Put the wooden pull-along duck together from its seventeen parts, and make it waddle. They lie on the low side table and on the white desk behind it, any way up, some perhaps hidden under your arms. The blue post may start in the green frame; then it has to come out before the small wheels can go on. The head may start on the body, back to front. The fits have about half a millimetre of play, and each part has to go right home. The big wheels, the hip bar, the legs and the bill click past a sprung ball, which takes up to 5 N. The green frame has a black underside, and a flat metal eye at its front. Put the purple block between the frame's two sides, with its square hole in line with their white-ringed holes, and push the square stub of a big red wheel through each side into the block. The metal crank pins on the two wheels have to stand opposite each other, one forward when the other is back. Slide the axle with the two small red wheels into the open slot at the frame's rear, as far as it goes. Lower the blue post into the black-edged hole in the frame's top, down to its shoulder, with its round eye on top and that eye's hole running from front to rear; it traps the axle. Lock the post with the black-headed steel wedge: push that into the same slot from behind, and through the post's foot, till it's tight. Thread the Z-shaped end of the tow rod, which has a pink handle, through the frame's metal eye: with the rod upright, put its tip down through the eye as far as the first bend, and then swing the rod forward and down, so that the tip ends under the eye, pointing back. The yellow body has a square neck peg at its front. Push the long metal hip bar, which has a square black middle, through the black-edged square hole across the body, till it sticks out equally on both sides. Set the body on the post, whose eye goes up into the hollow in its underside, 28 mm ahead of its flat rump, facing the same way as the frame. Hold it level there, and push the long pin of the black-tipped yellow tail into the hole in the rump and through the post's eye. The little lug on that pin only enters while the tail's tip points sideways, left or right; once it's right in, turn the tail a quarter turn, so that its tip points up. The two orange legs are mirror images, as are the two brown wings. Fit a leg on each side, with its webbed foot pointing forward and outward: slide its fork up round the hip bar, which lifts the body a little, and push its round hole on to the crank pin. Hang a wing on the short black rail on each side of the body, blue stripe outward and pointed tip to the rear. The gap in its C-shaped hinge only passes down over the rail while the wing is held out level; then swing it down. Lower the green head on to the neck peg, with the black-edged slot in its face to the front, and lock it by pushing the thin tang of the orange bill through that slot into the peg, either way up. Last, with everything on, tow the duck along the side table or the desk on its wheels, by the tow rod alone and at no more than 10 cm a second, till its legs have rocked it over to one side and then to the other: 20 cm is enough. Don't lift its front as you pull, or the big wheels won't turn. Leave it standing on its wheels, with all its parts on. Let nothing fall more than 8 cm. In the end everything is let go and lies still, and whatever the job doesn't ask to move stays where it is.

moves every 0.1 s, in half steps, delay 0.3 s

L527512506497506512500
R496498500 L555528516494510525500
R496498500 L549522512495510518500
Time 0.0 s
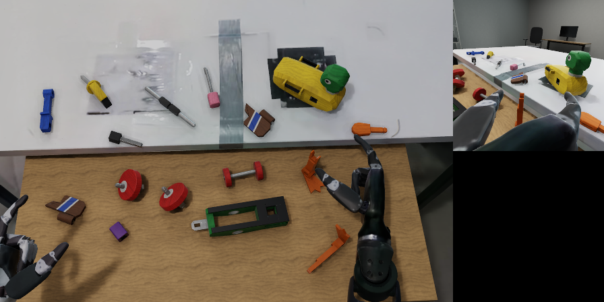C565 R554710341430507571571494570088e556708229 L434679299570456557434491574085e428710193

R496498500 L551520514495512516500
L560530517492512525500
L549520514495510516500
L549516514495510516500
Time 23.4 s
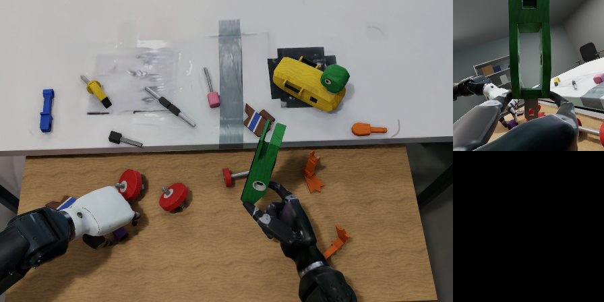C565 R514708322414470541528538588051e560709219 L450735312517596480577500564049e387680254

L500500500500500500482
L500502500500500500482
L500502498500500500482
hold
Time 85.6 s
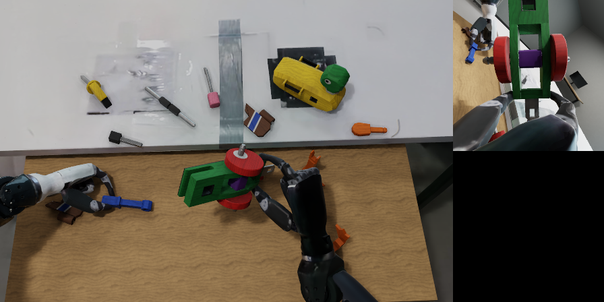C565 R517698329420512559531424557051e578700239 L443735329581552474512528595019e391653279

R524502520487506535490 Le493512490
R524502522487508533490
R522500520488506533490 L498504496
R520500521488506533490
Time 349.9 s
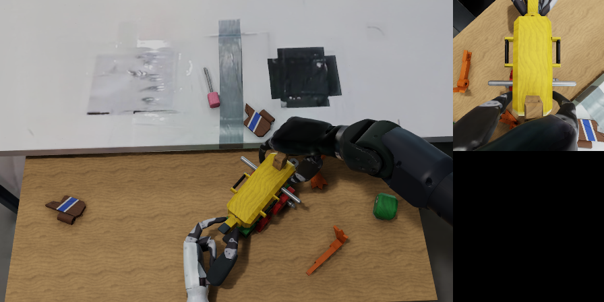C565 R527711335480595476423500564056e593648281 L503716310562460567428505569023e451715216

L494500496e503500488
L496500496e503500490
L496502498
hold
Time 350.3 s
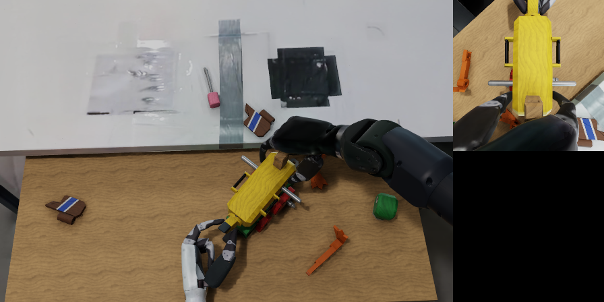C565 R527711335480595476424500565056e593648281 L503716309562460567428504569023e450715215

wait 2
L488464503498500498500
L475430508
L463404511
L453404514502498498500
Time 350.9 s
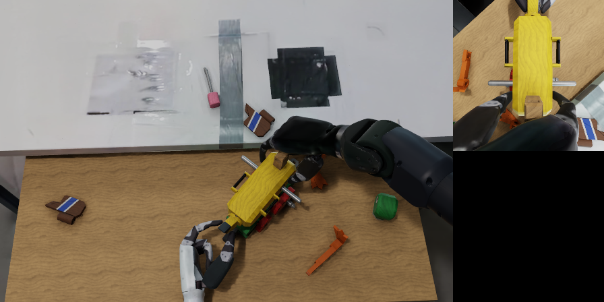C565 R527711335480595476424500565056e593648281 L502716309562460568428505569023e450715214

L449410510500500496500
L446414508
L436420505504504498500
L430426501506508496500
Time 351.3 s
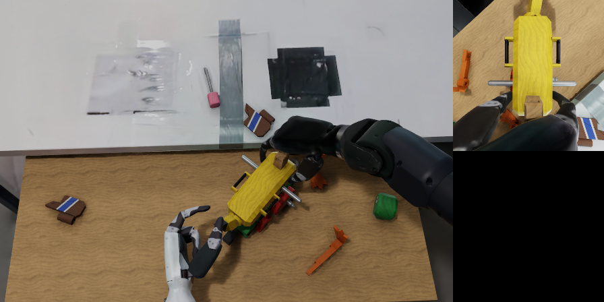C565 R527711335480595476424500565056e593648281 L496699311561460569427507568023e447715213

L442464496504506500500e450498496
L459496493504504502500e459496487
L477516492
L483522491500504502500
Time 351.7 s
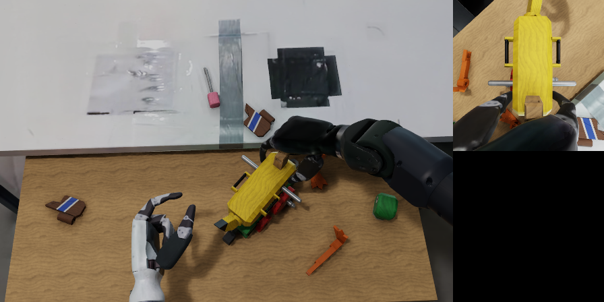C565 R527711335480595476424500565056e593648281 L484685311561457566430509571023e440715214

L485518493
L484518495498504502500
L486514495
L486514495500504502500
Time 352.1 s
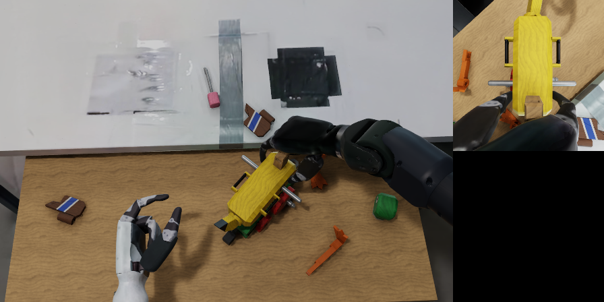C565 R527711335480595476424500565056e593648281 L480686310563456564431507572023e434714212

L490512495e470494500
L492512499e476496504
L498506500
hold
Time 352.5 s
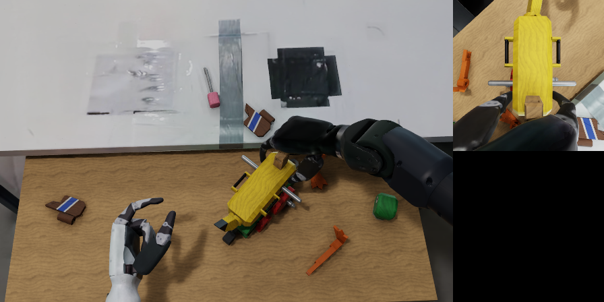C565 R527711335480595476424500565056e593648281 L477688309564455563433507574023e431714211

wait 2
R493502488
R486502479
R480502469
R475500468
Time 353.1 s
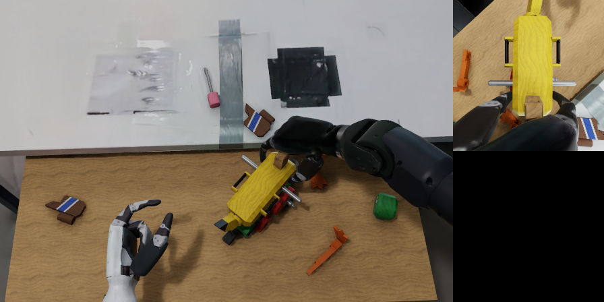C565 R527711335480595476424500565056e593648281 L477689309565456563433507574023e428713211

R475500468
R478500470
R478500470
R476500470
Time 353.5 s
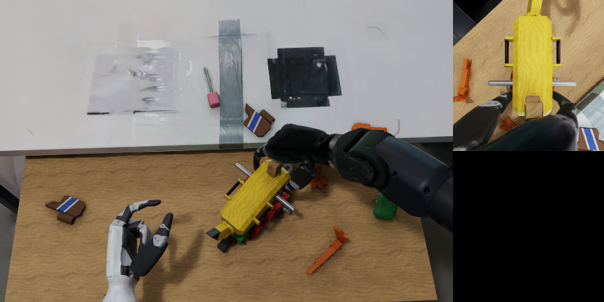C565 R524711331480595476424501565056e594649280 L477689309565456563433507574023e428713211

R474500470
R471502468
R472500470
R476498470502498498490
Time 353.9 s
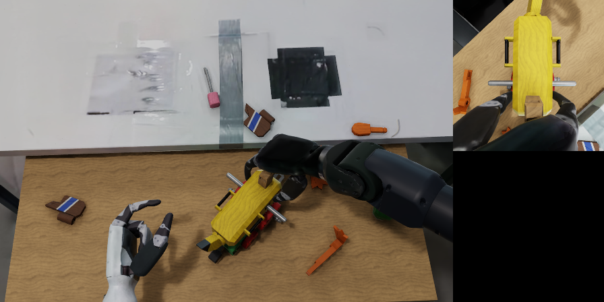C565 R519711326480595476424501566056e594649279 L477689309565456563433507574023e428713211

R480494475508498493490
R482490479511498491490
R485490481513496489490
R487492483511496489490
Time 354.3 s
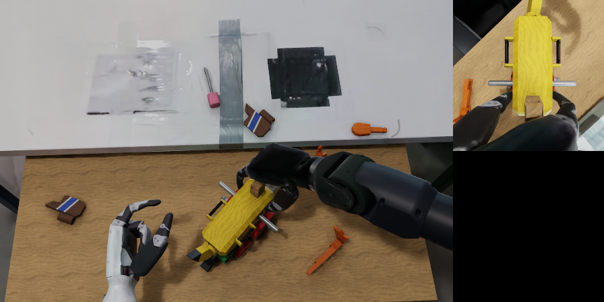C565 R516711321482596478425501566056e594650279 L477689309565456563433507574023e428713211

R485494493508488493490e490504505
R486498503502478498490e488504507
R486500505498476500490
R491500511500478500490
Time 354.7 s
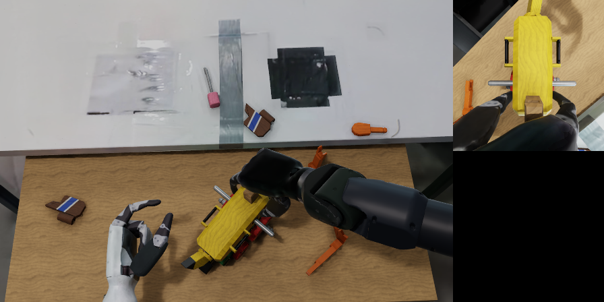C565 R513709319488598485424500565056e594649280 L477689309565456563433507574023e428713211

R493500513500478498490
R493500515500480500490
R500500524500488500490
R506500528
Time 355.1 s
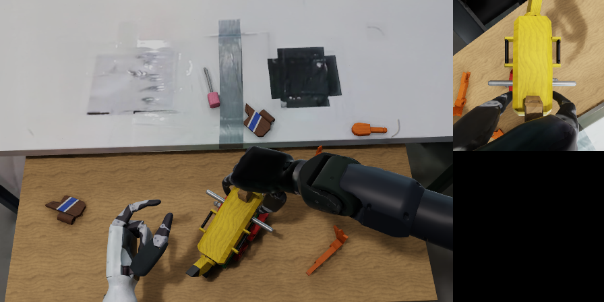C565 R511709319491598484415500552056e591649282 L477689309565456562433507574023e428713211

R508498521
R507502517498500502490
R505506516494500504490
R505506514
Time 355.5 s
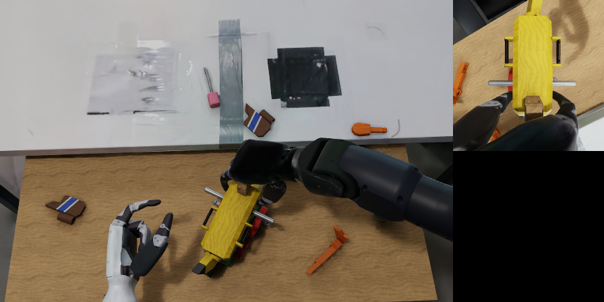C565 R511709322492598482411501545056e589648284 L477689309565456562433507574023e428713211

R505506512494500502490
R505508512490500505490
R507510515488502505490
R507512513488502505490
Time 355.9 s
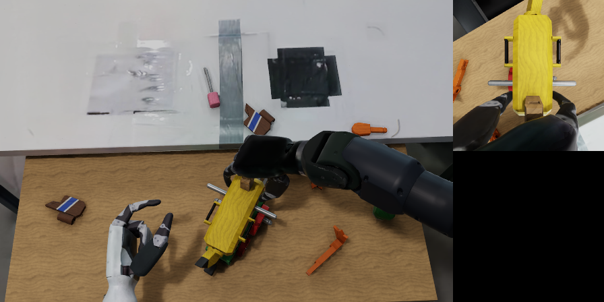C565 R512710325490597479411501545056e588648284 L477689309565456562433507574023e428713211

R503506510492500503490
R500502504
hold
hold
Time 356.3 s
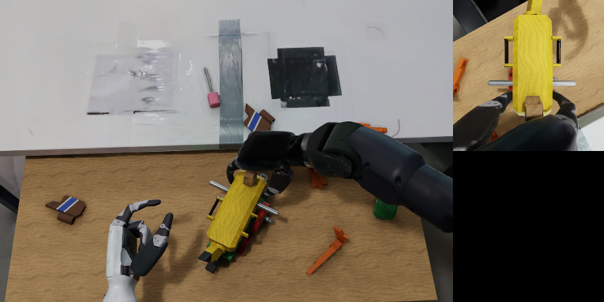C565 R514711327487595473411501545056e586649285 L477689309565456562433507574023e428713211

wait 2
R500504504496500502490
R503508508492500505490
R505506514492502505490
R505504514498506500490
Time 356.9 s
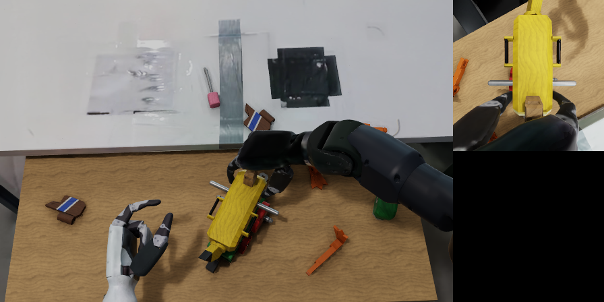C565 R514711327487595471410501545056e585649285 L477689309565456562433507574023e428713211

R503502510
R500500506e494490506
R498500506e496490504
R500502506
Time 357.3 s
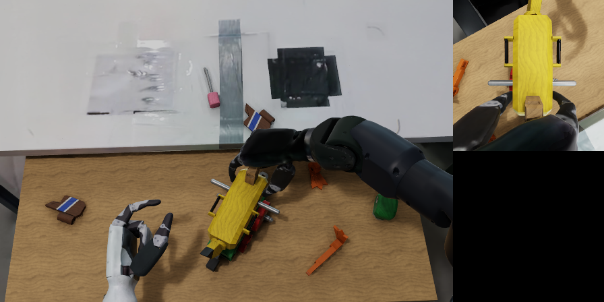C565 R514712328485593468411501546056e583649286 L477689309565456562433507574024e428713211

R500500506
hold
hold
hold
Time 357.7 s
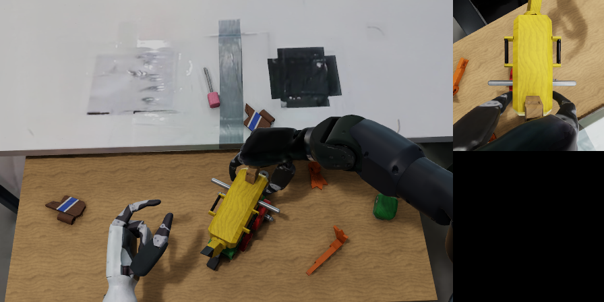C565 R514712328485594468411501546056e583647287 L477689309565456562433507574024e428713211

hold
R503500508
R505500510502502498490
R505500508
hold
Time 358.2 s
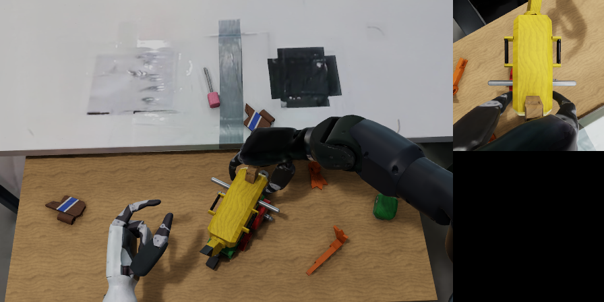C565 R514712329484593468412501547056e583647287 L477689309565456562433507574024e428713211

hold
hold
R502500500498496500490
R502500502500500500490
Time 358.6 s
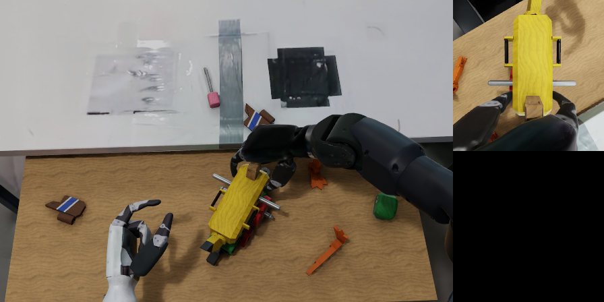C565 R515712330484594469412501548056e583647287 L477689309565456562433507574024e428713211

hold
hold
hold
hold
L514514479492496495507
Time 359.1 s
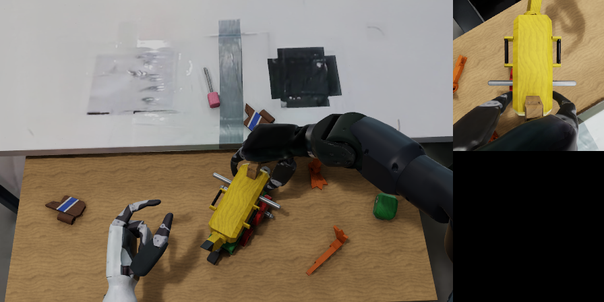C565 R515712331485594469412502548056e583647287 L477689309565456562433507574024e429713210

L531528456481492491507
L538536447477492488505
L536546449479494488506
L531556454481494489506
L527558458483494491505
L518542471488494495500
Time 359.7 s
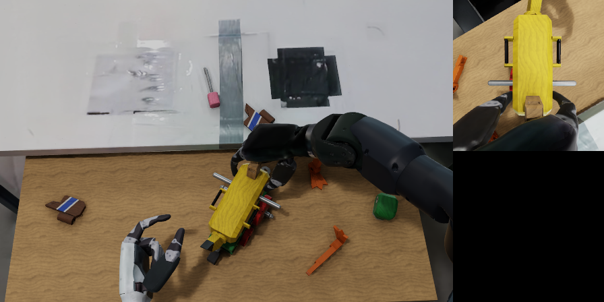C565 R515712331485594469412501548056e583647287 L482694303560459569431517570027e435713204

L512536479492496495500
L511532483494496494500
L511534483492498497500
L509528483494498498500
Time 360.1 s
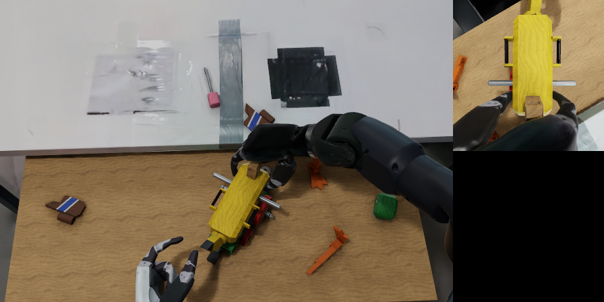C565 R515712331485594469412501548056e583647287 L486702296556463574430527566030e441712196

L505520488496496498500
L505518490
L505516490496498498500
L503516492
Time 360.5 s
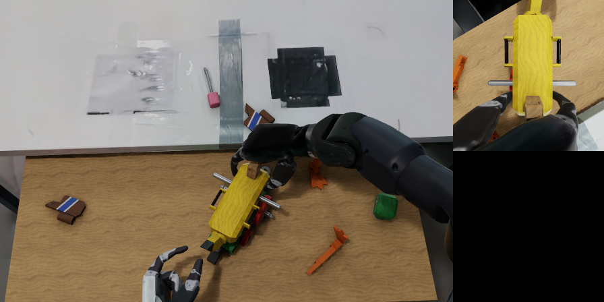C565 R515712331485594469412501548056e583647287 L488708294554465576430530564030e442711193

L503514492498498498500
L505514492498498498500
L504508494
L502504496
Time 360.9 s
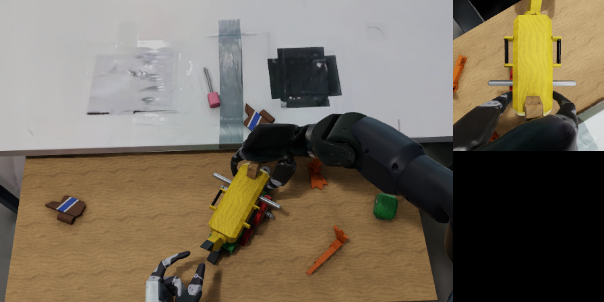C565 R515712331485594469412501548056e583647287 L488711293553466577429532563030e443711191

hold
hold
hold
hold
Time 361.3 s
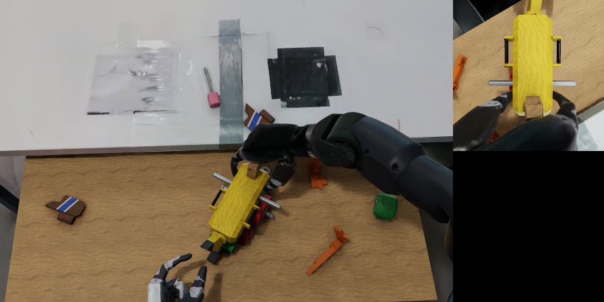C565 R515712331485594469412501548056e583647287 L489712292553466578429533562030e444711191

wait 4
L507494513
L514488525
L514488523
L514486523
L512490523
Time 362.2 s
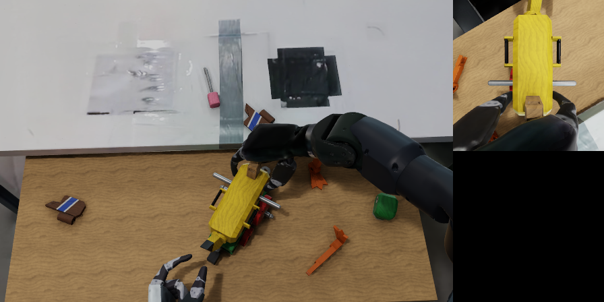C565 R515712331485594469412501548056e583647287 L490712292552466578429533562030e445711191

L512490523
L510492519
L509494517
L507496513
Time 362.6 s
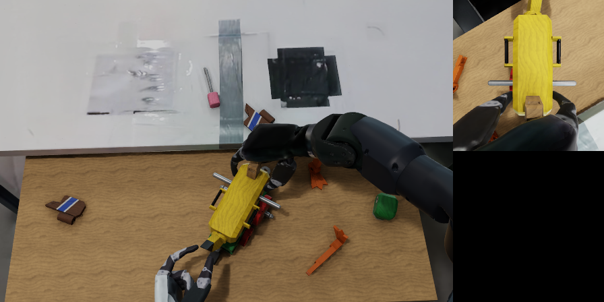C565 R515712331485594469412501548056e583647287 L492710296552466578429533562030e448712194

L503496508
L500498504
L500500504498500500468
L500500504498500500468
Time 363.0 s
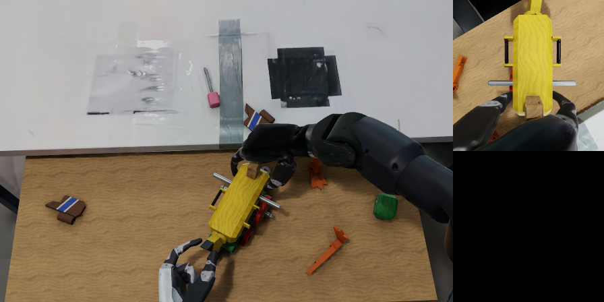C565 R515712331485594469412501548056e583647287 L494709298552466578429533562030e450712197

L500500504498500500489
L500500502500502500489
L500500502500502500489
L500498500505500510490
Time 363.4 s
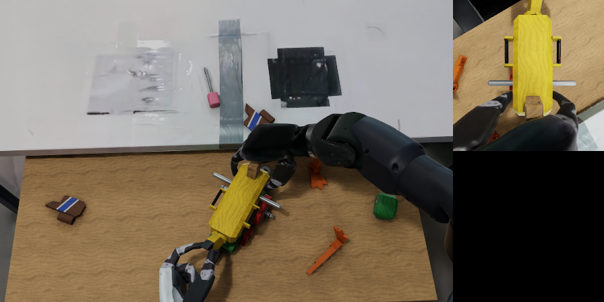C565 R515712331485594469412501548056e583647287 L494709298552466578429533562016e450712197

L502498498509502517490
L504498498514502521490
L504498498514502523490
L504500498512502523490
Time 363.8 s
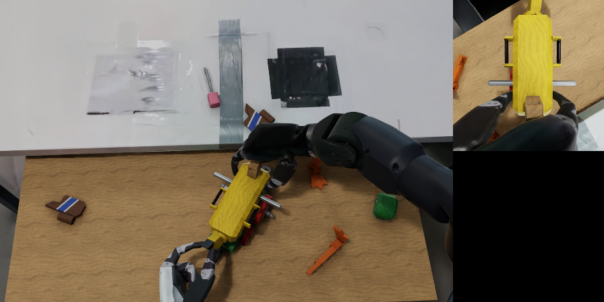C565 R515712331485594469412501548056e583647287 L494709298554467578428530562016e450713197

L502500498512502521490
L502500498512502521490e498500498
L504500498512502523490e500498496
L502500498507502512490
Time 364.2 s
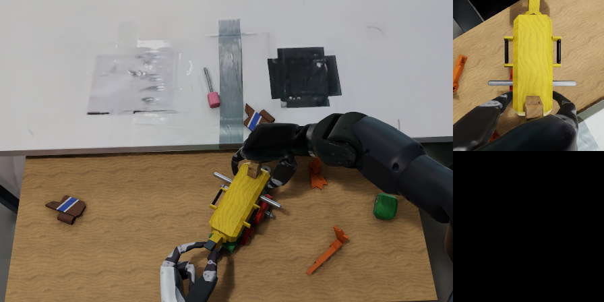C565 R515712331485594469412501548056e583647287 L495709298559470575425514565016e447713199

hold
hold
hold
hold
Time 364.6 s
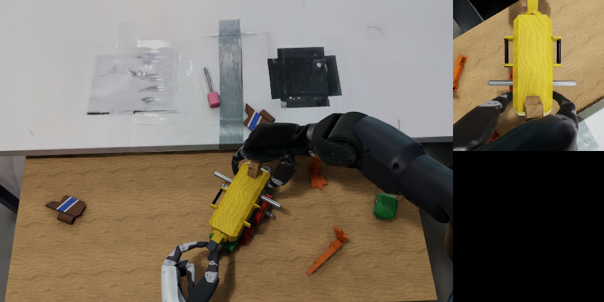C565 R516712331485594469413501548056e583647287 L495709298563472572425501566016e447713199

hold
L502500498500500500527
L502500498500500500527
L502500498500500500518
L500500500500500500505
